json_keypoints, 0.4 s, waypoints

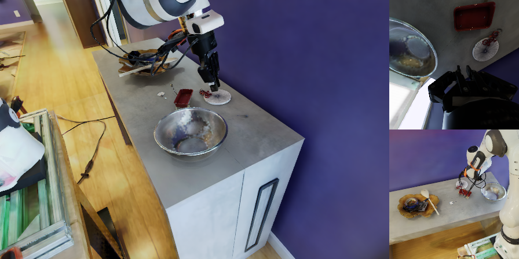R 560 -48 110, 17 -23 -96, 77 64 -1, 23. Camera 199 -530 439, 38 67 -64, 84 -53 -6
{"arm": {"points": [539.3, -20.5, 225.5, 543.1, -61.4, 110.7, 576.5, -33.6, 110.1]}}

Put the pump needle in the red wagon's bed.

{"arm": {"points": [621.0, -104.3, 198.4, 609.1, -126.0, 79.0, 640.2, -95.5, 78.3]}}
